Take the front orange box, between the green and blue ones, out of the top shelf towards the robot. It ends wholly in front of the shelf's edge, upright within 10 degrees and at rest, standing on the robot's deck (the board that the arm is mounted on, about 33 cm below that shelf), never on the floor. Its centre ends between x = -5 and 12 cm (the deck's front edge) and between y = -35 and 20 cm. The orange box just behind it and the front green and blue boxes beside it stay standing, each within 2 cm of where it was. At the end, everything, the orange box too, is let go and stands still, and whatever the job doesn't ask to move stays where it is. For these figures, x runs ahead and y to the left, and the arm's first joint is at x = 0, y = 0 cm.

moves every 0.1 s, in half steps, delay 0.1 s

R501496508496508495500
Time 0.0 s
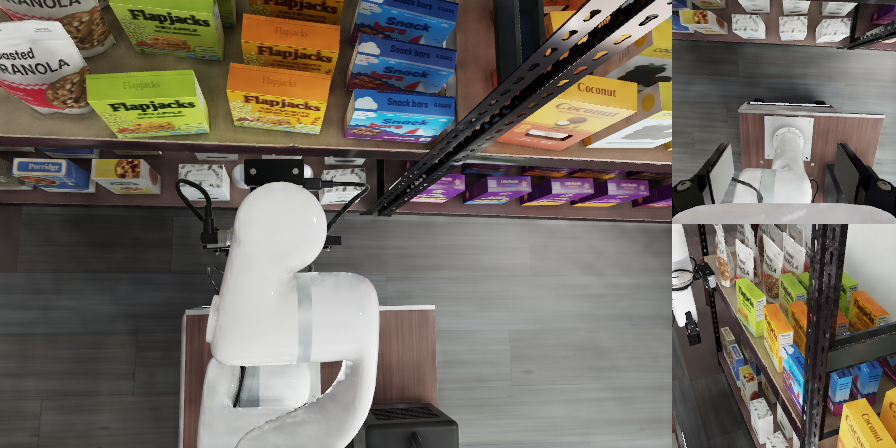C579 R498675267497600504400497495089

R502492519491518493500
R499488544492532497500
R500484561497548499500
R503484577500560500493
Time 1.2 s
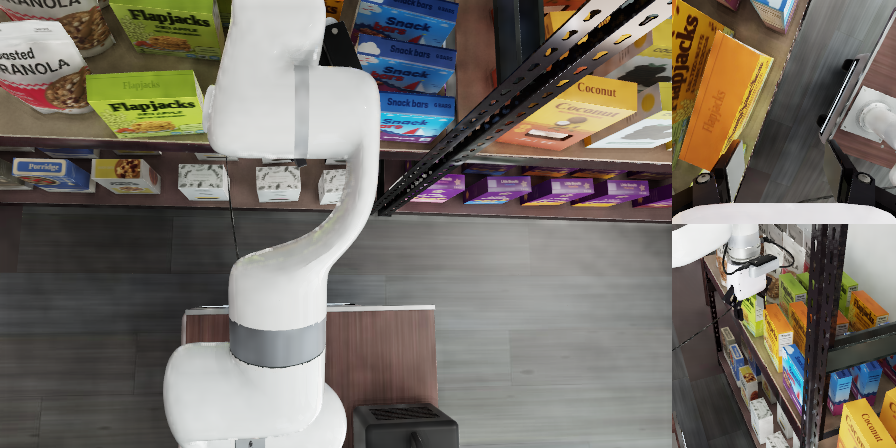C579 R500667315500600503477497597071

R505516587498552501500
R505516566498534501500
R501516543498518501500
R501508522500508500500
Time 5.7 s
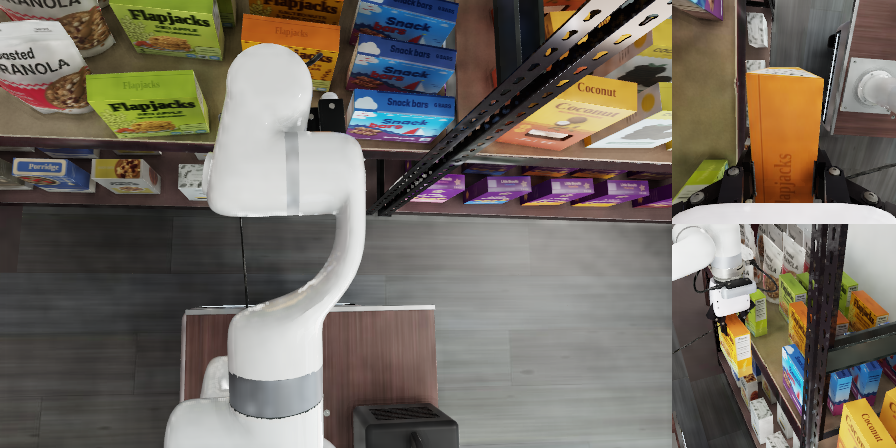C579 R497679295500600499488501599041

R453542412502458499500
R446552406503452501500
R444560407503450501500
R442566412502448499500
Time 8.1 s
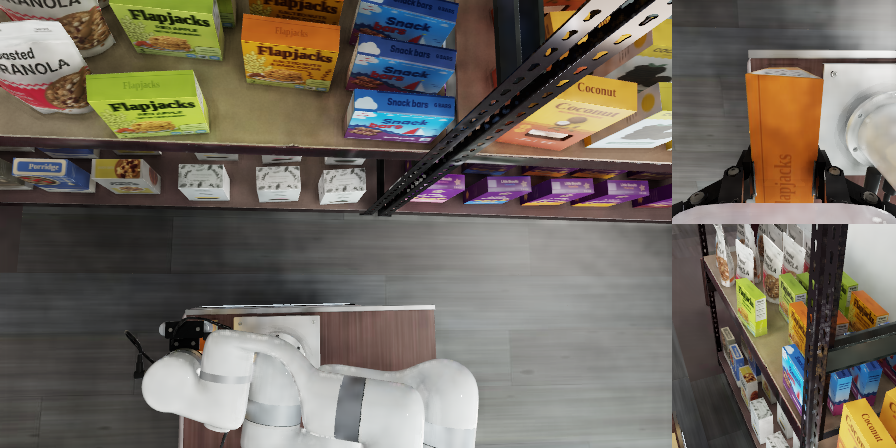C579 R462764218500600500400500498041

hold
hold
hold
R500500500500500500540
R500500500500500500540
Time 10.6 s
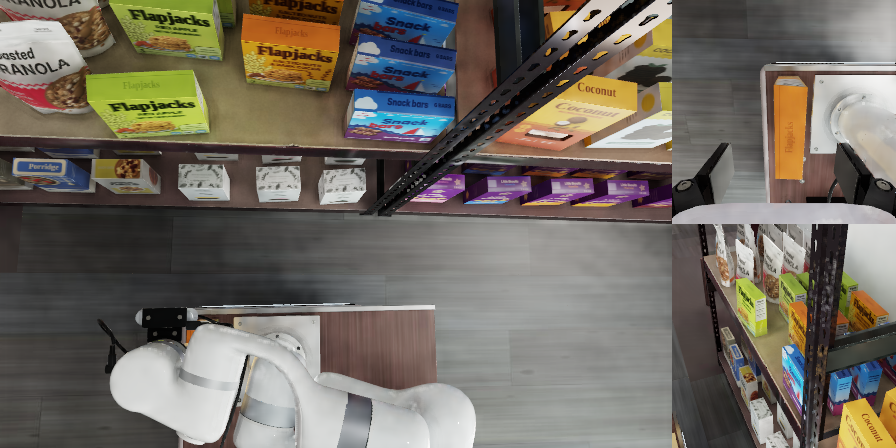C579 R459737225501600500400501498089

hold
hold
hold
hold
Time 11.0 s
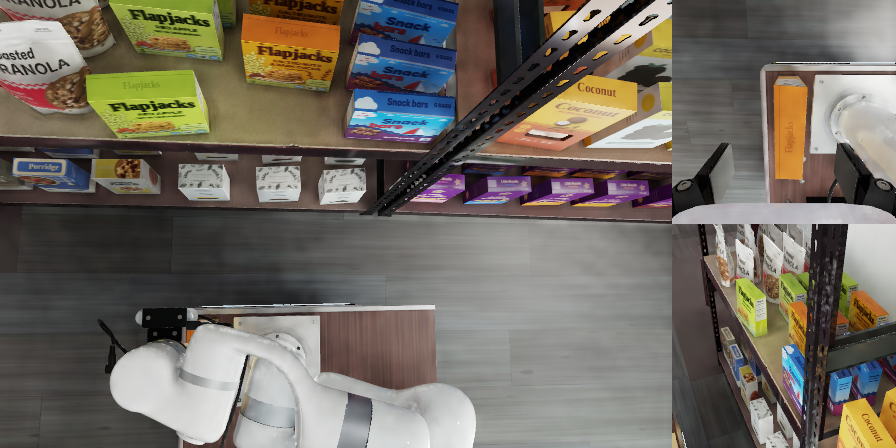C579 R459737225501600500400501498089

done
